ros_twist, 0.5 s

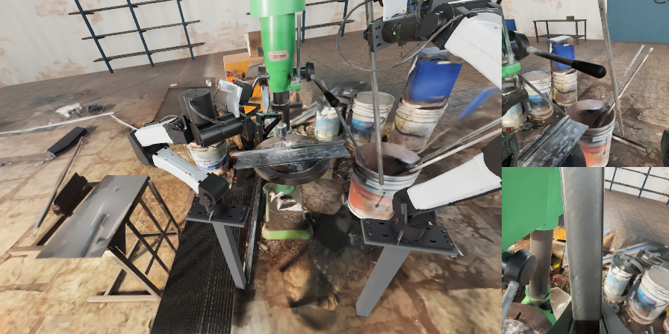R 320 -154 463, 91 39 -16, 42 -88 23, 13. L 101 106 334, 71 -71 -1, -71 -71 -1, 94. Camera -418 -6 569, 75 25 -62, 23 -97 -12

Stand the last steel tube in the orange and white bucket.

right_twist: {linear: {x: 0.142, y: -0.037, z: -0.019}, angular: {x: -0.04, y: -0.09, z: -0.04}}
right_gripper: {position: 0.000}
left_twist: {linear: {x: 0.000, y: 0.000, z: 0.000}, angular: {x: 0.00, y: 0.00, z: 0.00}}
left_gripper: {position: 0.094}
